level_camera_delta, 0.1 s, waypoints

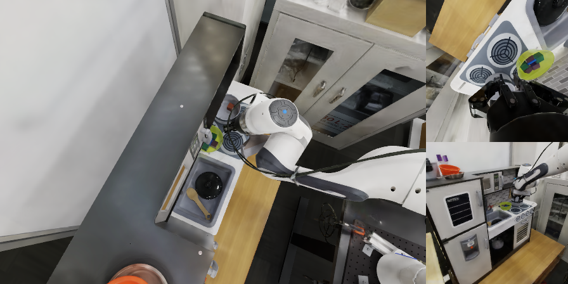R 80 758 306, -25 93 27, -92 -14 -36, 34. Camera 841, 0 95 30, 100 0 0

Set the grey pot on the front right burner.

R520493547505504496501
